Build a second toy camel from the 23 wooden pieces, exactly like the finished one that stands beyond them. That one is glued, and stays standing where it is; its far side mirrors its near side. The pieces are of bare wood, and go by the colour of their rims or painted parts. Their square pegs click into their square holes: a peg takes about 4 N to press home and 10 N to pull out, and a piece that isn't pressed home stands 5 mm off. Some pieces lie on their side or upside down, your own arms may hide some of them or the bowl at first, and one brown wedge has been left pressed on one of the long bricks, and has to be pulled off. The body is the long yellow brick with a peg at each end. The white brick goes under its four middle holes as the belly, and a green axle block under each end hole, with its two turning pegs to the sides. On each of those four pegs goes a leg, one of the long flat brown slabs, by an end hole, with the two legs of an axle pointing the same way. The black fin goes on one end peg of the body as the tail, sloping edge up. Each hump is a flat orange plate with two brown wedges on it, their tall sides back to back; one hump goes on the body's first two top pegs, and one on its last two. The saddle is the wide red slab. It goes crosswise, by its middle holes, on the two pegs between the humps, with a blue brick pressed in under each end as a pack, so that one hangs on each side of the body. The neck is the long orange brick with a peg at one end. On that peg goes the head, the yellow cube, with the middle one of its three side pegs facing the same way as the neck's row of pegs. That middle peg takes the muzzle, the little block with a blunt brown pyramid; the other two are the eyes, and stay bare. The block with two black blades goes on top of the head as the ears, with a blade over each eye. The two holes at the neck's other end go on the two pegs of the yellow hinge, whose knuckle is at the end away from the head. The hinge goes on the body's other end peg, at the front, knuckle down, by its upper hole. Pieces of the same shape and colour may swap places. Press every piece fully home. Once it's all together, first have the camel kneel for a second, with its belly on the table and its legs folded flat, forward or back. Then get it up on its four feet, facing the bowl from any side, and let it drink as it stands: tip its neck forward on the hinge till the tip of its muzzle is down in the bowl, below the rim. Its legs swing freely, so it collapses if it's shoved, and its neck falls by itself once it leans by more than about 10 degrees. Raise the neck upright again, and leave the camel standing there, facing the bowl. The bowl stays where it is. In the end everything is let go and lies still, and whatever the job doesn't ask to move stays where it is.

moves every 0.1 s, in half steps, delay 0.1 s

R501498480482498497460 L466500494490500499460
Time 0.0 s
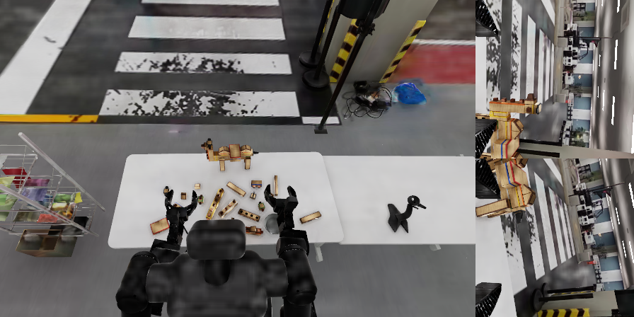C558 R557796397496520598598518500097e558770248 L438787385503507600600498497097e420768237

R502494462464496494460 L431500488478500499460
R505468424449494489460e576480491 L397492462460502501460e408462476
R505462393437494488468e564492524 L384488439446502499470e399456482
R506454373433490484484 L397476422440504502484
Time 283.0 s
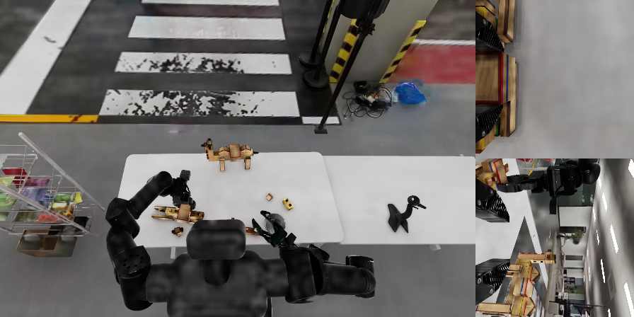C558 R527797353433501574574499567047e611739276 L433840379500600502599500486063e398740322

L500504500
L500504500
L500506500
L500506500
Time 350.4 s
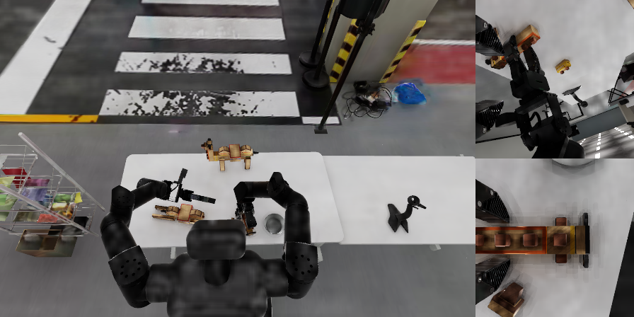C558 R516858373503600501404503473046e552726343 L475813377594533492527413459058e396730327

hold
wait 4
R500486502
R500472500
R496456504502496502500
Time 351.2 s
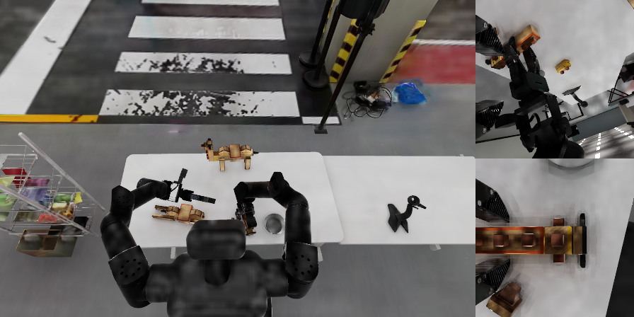C558 R516857372503600501404503473046e554725344 L475813377594533492527413459058e396730327

R494446502504492504500
R488450497511470513500e558462500
R481456489517452521500e570464496
R474464474516448523500
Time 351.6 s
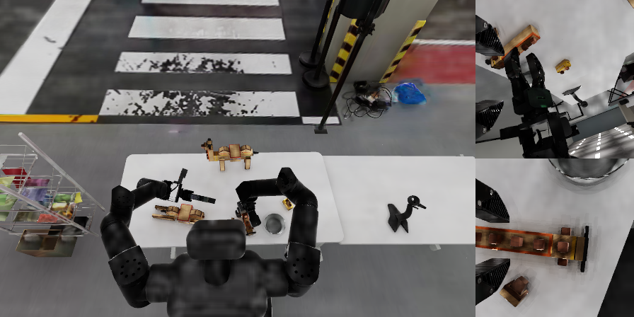C558 R515848373497600508409500458046e562717344 L475813377594533492527413459058e396730327

R472468472516446523500
R476474471517446521500
R480478471517446521500
R476484469515446521500
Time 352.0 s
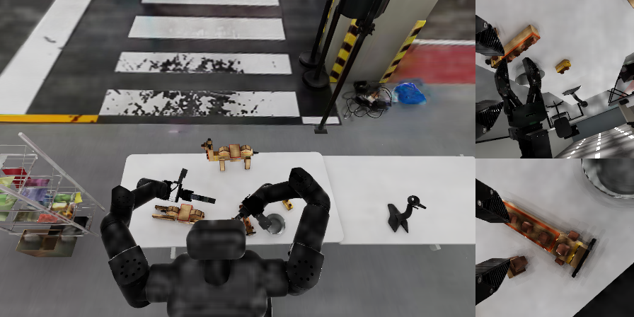C558 R509842368475596516434495425046e572712343 L475813377594533492527413459058e396730327

R482490471517448519500
R482502475517448519500e527512486
R485514479515448519500e521524487
R491530489507472512500
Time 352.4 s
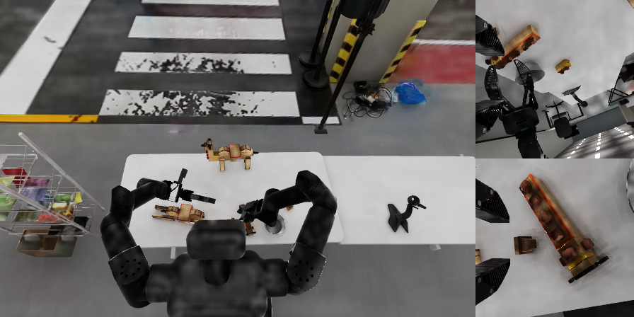C558 R503840364455588514470500405046e578711340 L475813377594533492527413459058e396730327

R500538496
R498524498
R498508498
hold
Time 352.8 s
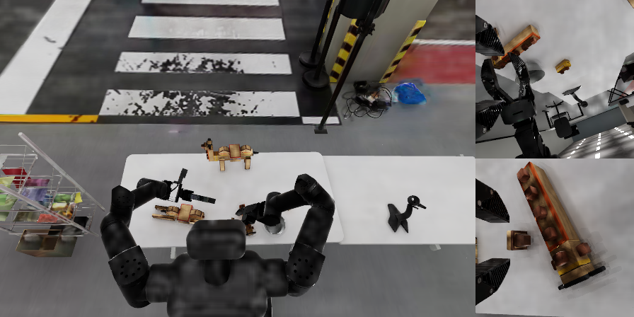C558 R503844363451586512476500403046e577716340 L475813377594533492527413459058e396730327

hold
R494518502500500498509
R490532503500500498509
R492530501500500500507
R496526500
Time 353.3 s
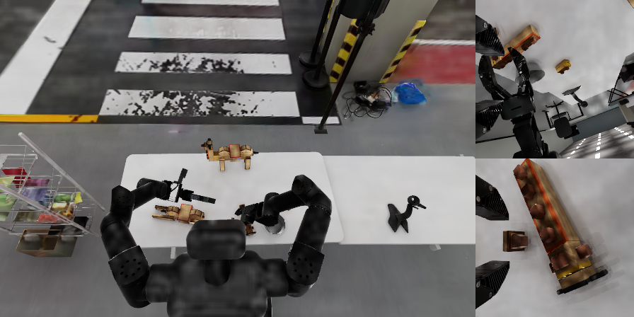C558 R501848363452587512477501403054e575718340 L475813377594533492527413459058e396730327

R496524500
R494522498
R496514500
R498512500
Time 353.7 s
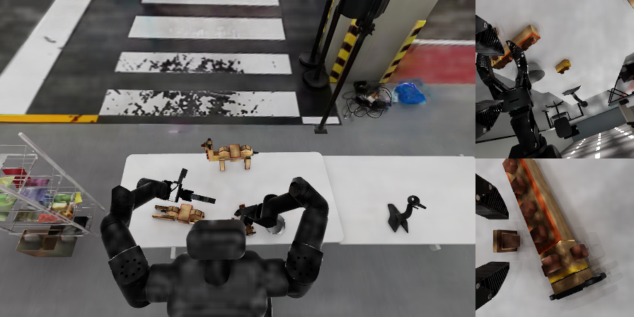C558 R501852363452587512476501403055e573722340 L475813377594533492527413459058e396730327

R496514502
R496516500
R496512498
R498510498
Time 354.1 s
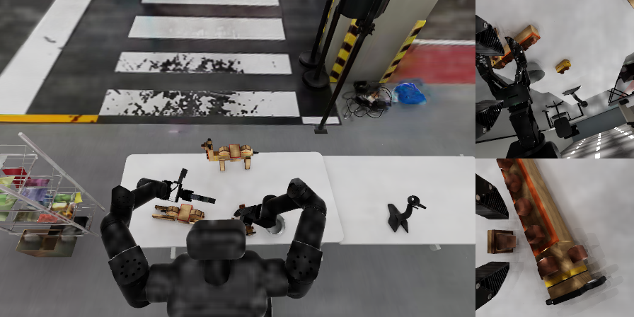C558 R500854364452587513476501403055e571724340 L475813377594533492527413459058e396730327

R498506500
hold
hold
hold
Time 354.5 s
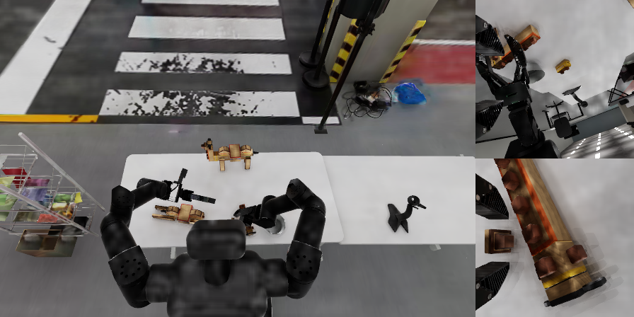C558 R500855364452587513476501403055e571725339 L475813377594533492527413459058e396730327

hold
R500502500498500500461
R500502500498500500461
R500500500500500500470
R500500498500500500487
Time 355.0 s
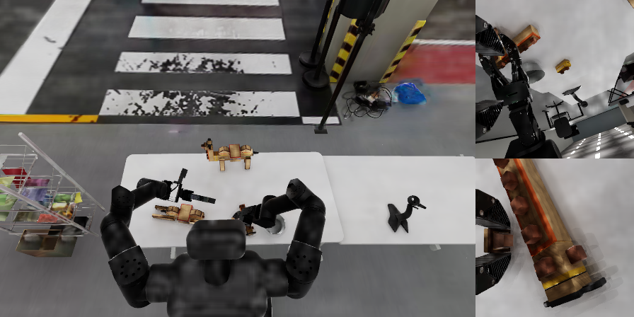C558 R500856364452587512476500403031e571725340 L475813377594533492527413459058e396730327

R500500498500500500487
R502500500500500500487
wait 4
R500484500
R500468500
R478466475488510505490
R458472447475520512490
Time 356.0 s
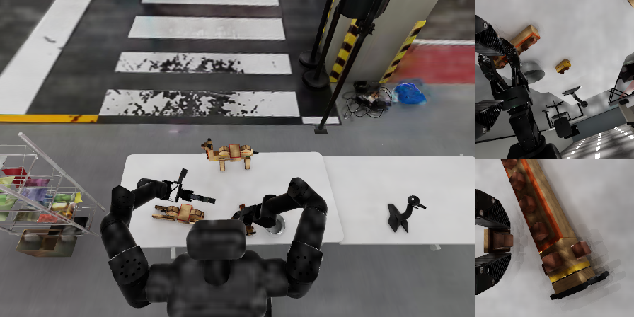C558 R499852362451587511475498403031e572723340 L475813377594533492527413459058e396730327

R430478412461526521490
R421484393451532523490
R415480387446536526490
R413472391446536528490
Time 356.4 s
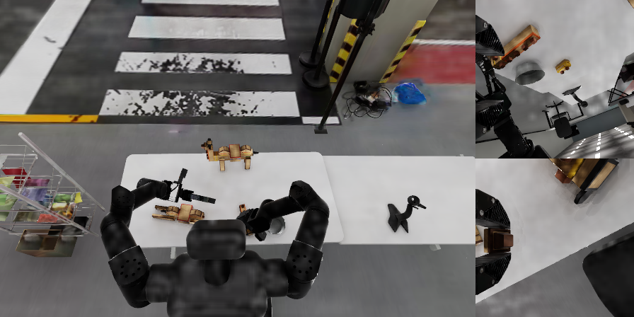C558 R486848345441580498458466416031e574726337 L475813377594533492527413459058e396730327

R416462407448536527490
R420454413446536528490
R423444429446538528490e522548461
R428440438446538528490e521550457
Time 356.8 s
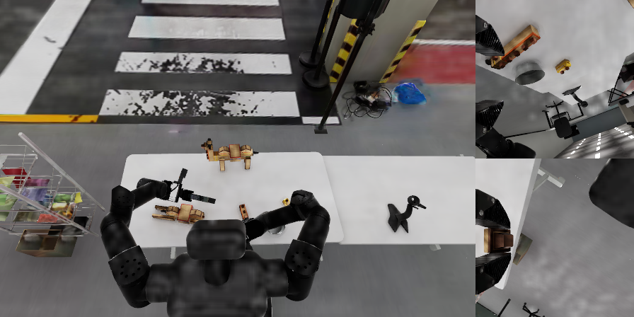C558 R469839327424564487449430450031e577735332 L475813377594533492527413459058e396730327

R435436454446540530490
R440434468448540529490
R451434485450540527490
R458434495450540527490
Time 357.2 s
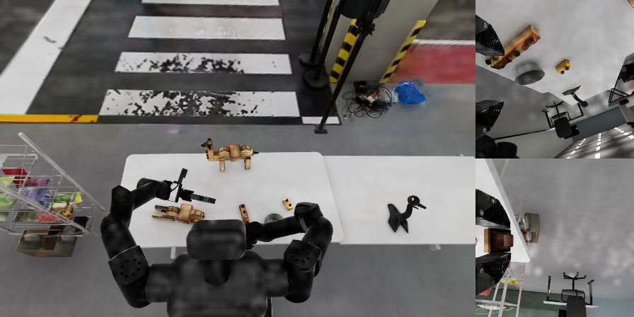C558 R457826319410542491458409496030e581744324 L475813377594533492527413459058e396730327

R471438512450542527490
R481442519450542527490
R494450534452544527490
R503454542452546525490
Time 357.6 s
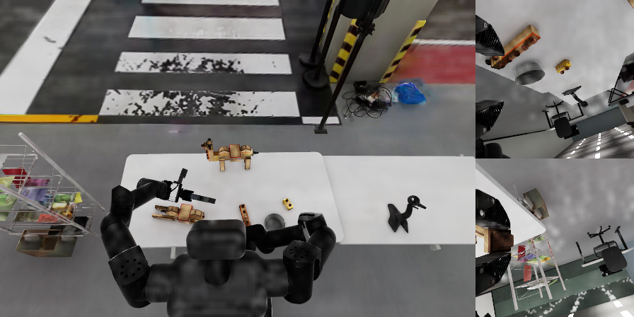C558 R451814322403523508482410540030e584749316 L475813377594533492527413459058e396730327

R519466553454548525490
R530472556454548525490
R548490561453550523490e524518442
R556494563455550523490e524516442
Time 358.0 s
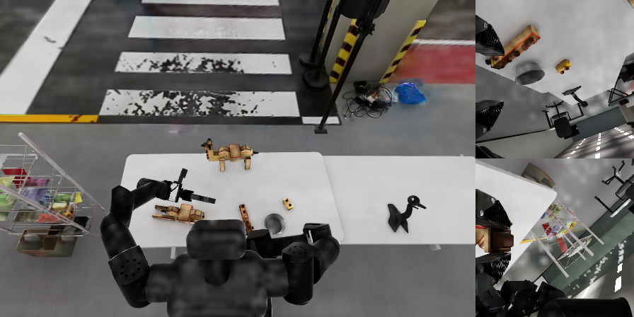C558 R455808332406514532512426566030e588752308 L475813377594533492527413459058e396730327

R574512563455552521490
R582518563457552521490
R598536554459552517490
R607544549459554517490
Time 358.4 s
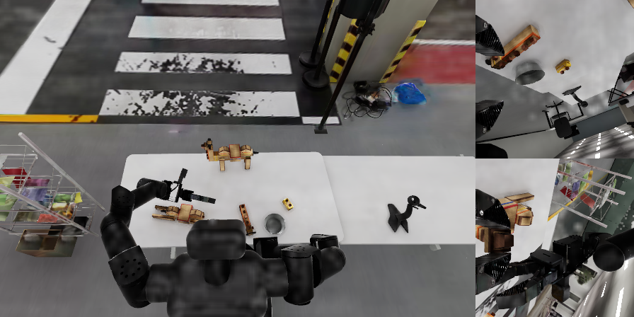C558 R472810347424517563553458574030e593754297 L475813377594533492527413459058e396730327

R617556539459554515490
R620564530463552512490
R623570516464548508490e517500445
R623572506466548508490e517498447
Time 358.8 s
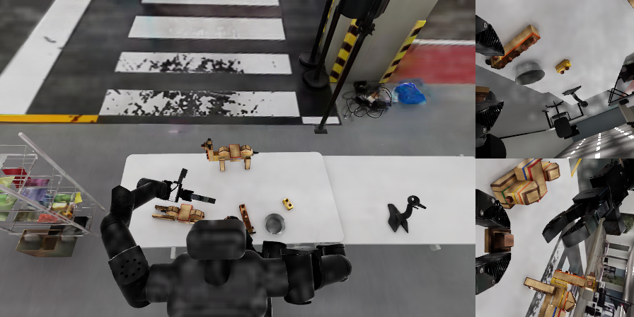C558 R496821355450531581581485556030e597754289 L475813377594533492527413459058e396730327

R622576496468548506490
R618580488468544504490
R576566491480528503490
R536548496492514501490
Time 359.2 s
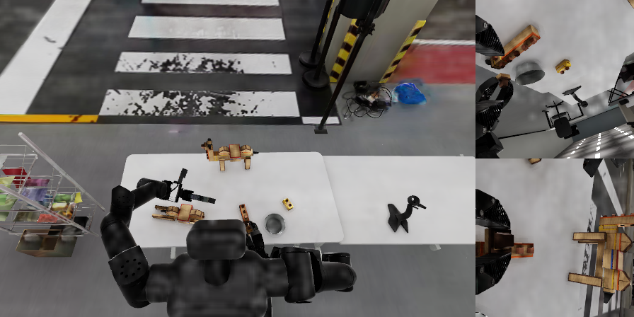C558 R519836354474548584595499530030e599754281 L475813377594533492527413459058e396730327

R510526499
R504510500
hold
hold
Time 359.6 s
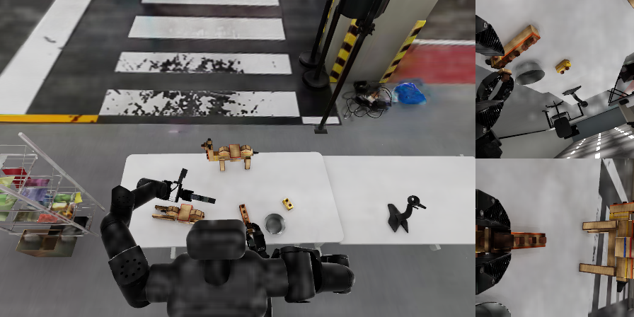C558 R521841353478550583597500526030e597755280 L475813377594533492527413459058e396730327

hold
R502506502
R502512502
R502510500
R502508500500498500490
R502510500
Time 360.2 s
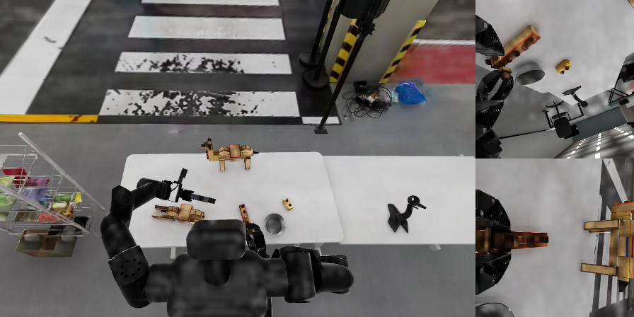C558 R522843353477550583596500526030e597756280 L475813377594533492527413459058e396730327

R502510500
R500506498
hold
hold
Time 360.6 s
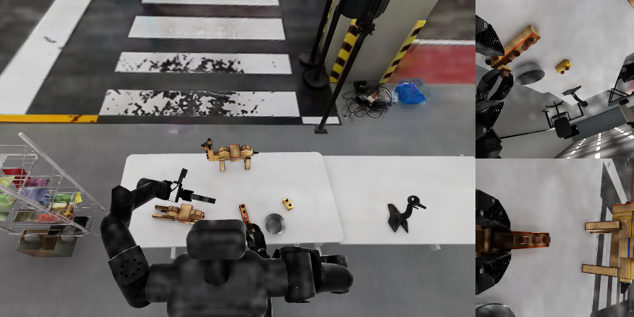C558 R522844353477550583596500527030e596756280 L475813377594533492527413459058e396730327

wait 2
R500504498
R502504498502500502490
R502504498
R502506498
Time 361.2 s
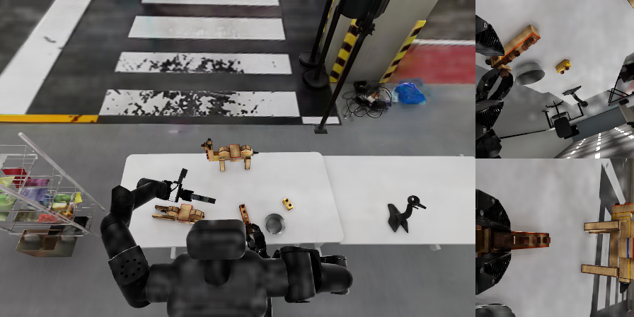C558 R522844353477549584596500527030e596757279 L475813377594533492527413459058e396730327

R500504500
R500504500
R500504500
R500504500
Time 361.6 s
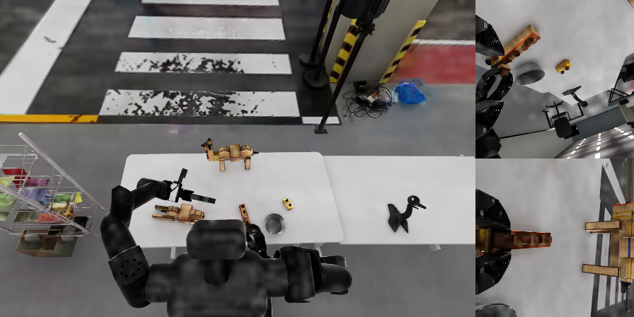C558 R522845353476549584596500527031e595757279 L475813377594533492527413459058e396730327

R500506500
R502506500
R502504500
hold
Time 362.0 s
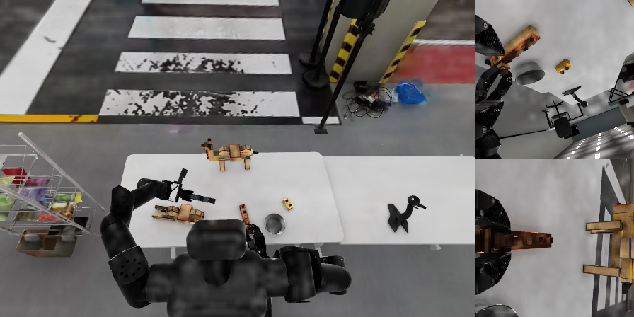C558 R522846353476549584596500527031e595758279 L475813377594533492527413459058e396730327

hold
hold
R500504498
R502508498
R502510498
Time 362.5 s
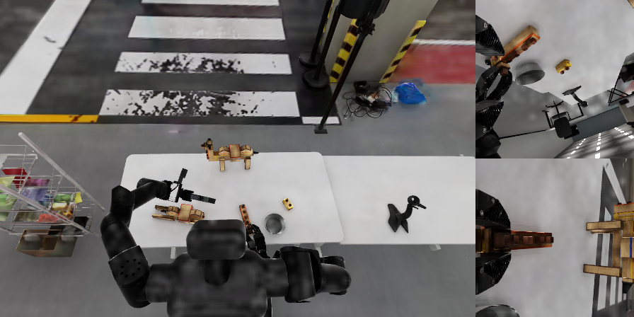C558 R522846353477549584596500527031e595758279 L475813377594533492527413459058e396730327

R502512496
R504514496498500496490
R504514494
R504510496
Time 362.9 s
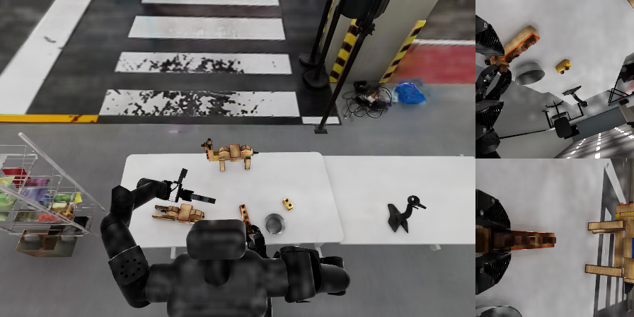C558 R522848353477549584596500527031e594759279 L475813377594533492527413459058e396730327

R504508496
R502506498
R500502502500500500490
R500500502
R500500502
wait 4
R500500502500500500526
R500500502500500500526
R500498502500500500521
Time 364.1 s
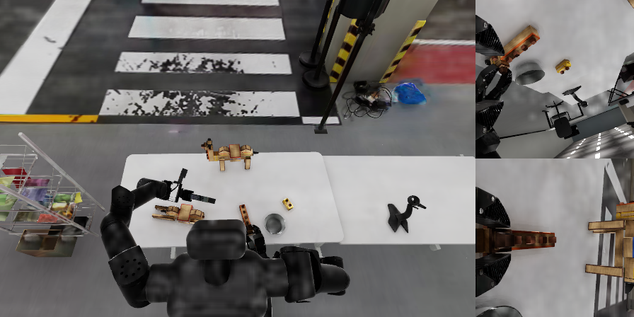C558 R522848353477549584596500527041e593759279 L475813377594533492527413459058e396730327

R500498502500500500508
hold
hold
hold
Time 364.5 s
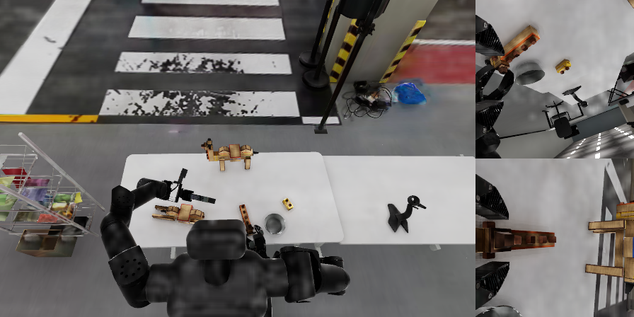C558 R522848353477549584596500527054e594758279 L475813377594533492527413459058e396730327

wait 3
R501488492
R505476484
R504462476494500498500
R504454470486500497500
R487458523463498492500
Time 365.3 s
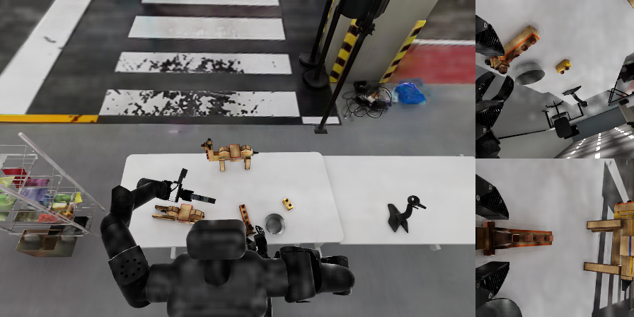C558 R523843350478552582597500526054e598755280 L475813377594533492527413459058e396730327

R475472576445498485500
R460474625449498487500
R460500631451498487500
R478520592473500492500e440524572
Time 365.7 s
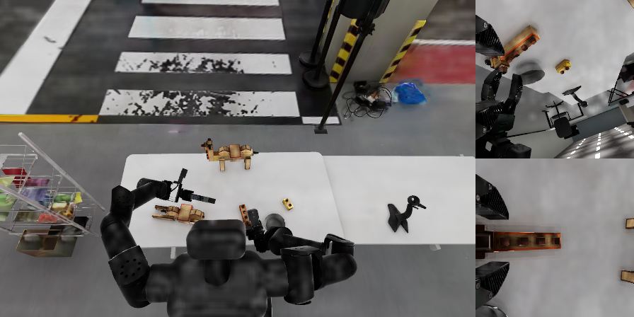C558 R519843360484583553596501527054e599749294 L475813377594533492527413459058e396730327

R496518560e465520520
R504526504
R502514494
R500504496
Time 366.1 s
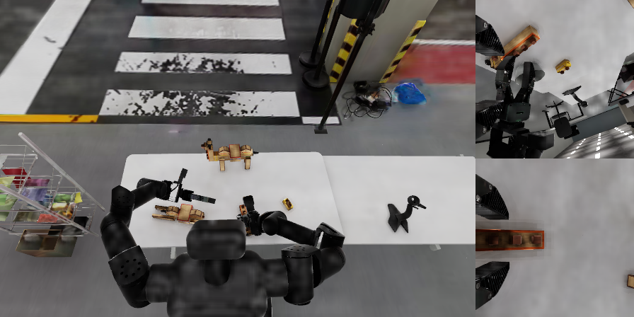C558 R517846370486586548596501526054e592752302 L475813377594533492527413459058e396730327

R500504496
R502504496
R502504496
R502504498
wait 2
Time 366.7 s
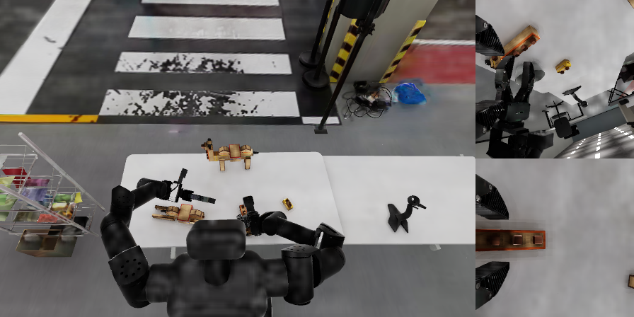C558 R517846370486587548596500526054e592752302 L475813377594533492527413459058e396730327

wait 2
R498518504
R497532508
R498528506
R498522504
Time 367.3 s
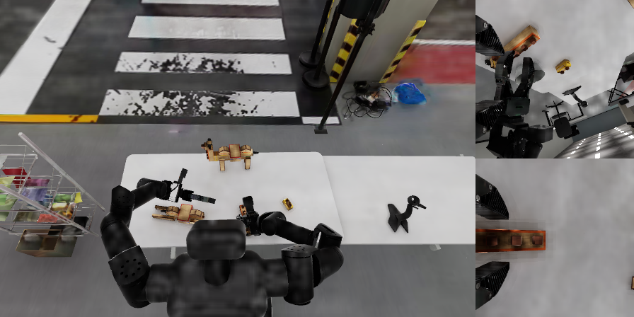C558 R517850371486587548596501527054e590754302 L475813377594533492527413459058e396730327

R498520506
R498520506
R500514504
R500512504
